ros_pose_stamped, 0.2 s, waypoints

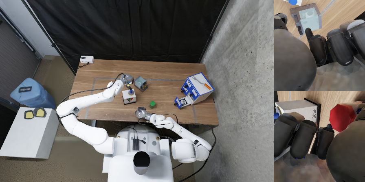R 364 -8 70, 62 -20 -76, -42 -90 -10, 59, tips -65 -131 229, -61 -202 229, -27 -140 130, -8 -146 122, 9 -152 116. L 531 98 251, -1 0 -100, 100 -8 -1, 42, tips -63 146 219, -63 199 219, -28 152 127, -8 157 118, 9 162 111. Camera -86 39 1314, 47 1 -88, 3 -100 1
right_pose: {position: {x: 0.3637, y: -0.0078, z: 0.0695}, orientation: {x: 0.912, y: -0.219, z: 0.346, w: 0.026}}
right_gripper: {position: 0.0592}
right_thumb: {thumb_x: -0.0650, thumb_y: -0.1312, thumb_z: 0.2293}
right_index: {index_x: -0.0610, index_y: -0.2022, index_z: 0.2287}
right_middle: {middle_x: -0.0273, middle_y: -0.1398, middle_z: 0.1304}
right_ring: {ring_x: -0.0078, ring_y: -0.1463, ring_z: 0.1217}
right_little: {little_x: 0.0089, little_y: -0.1515, little_z: 0.1159}
left_pose: {position: {x: 0.5311, y: 0.0977, z: 0.2513}, orientation: {x: -0.735, y: -0.678, z: 0.003, w: 0.004}}
left_gripper: {position: 0.0422}
left_thumb: {thumb_x: -0.0629, thumb_y: 0.1457, thumb_z: 0.2190}
left_index: {index_x: -0.0634, index_y: 0.1990, index_z: 0.2193}
left_middle: {middle_x: -0.0278, middle_y: 0.1517, middle_z: 0.1267}
left_ring: {ring_x: -0.0084, ring_y: 0.1574, ring_z: 0.1177}
left_little: {little_x: 0.0092, little_y: 0.1621, little_z: 0.1113}

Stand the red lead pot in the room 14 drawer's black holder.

right_pose: {position: {x: 0.3617, y: -0.0079, z: 0.0495}, orientation: {x: 0.913, y: -0.220, z: 0.342, w: 0.027}}
right_gripper: {position: 0.0624}
right_thumb: {thumb_x: -0.0651, thumb_y: -0.1311, thumb_z: 0.2294}
right_index: {index_x: -0.0609, index_y: -0.2018, index_z: 0.2287}
left_pose: {position: {x: 0.5311, y: 0.0977, z: 0.2513}, orientation: {x: -0.737, y: -0.676, z: 0.003, w: 0.003}}
left_gripper: {position: 0.0438}
left_thumb: {thumb_x: -0.0628, thumb_y: 0.1462, thumb_z: 0.2190}
left_index: {index_x: -0.0629, index_y: 0.1978, index_z: 0.2192}
